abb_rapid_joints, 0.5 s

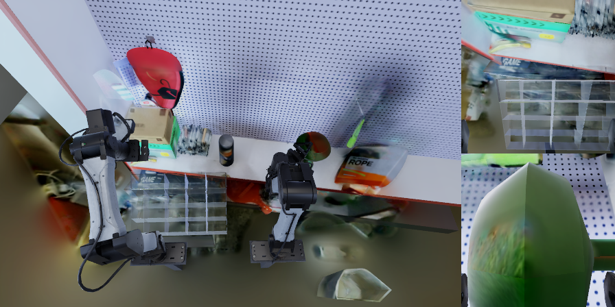R joints -2 106 28 77 55 90, 372 -377 482, 56 -83 -1, -1 0 -100, 96. L joints 13 76 99 -84 5 11, 272 280 651, 49 2 -87, 2 -100 -1, 98. Camera -155 -42 1314, 53 -1 -85, -2 -100 0
T_ROB_R: MoveAbsJ [-1.8,105.9,28.4,76.6,54.5,90.0], vmax, fine, tool0;
T_ROB_R: g_MoveTo 96.4;
T_ROB_L: MoveAbsJ [13.1,76.1,99.2,-84.1,5.3,11.1], vmax, fine, tool0;
T_ROB_L: g_MoveTo 98.1;

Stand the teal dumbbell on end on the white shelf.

T_ROB_R: MoveAbsJ [7.2,105.6,28.2,76.5,54.0,90.0], vmax, fine, tool0;
T_ROB_R: g_MoveTo 93.6;
T_ROB_L: g_MoveTo 98.2;
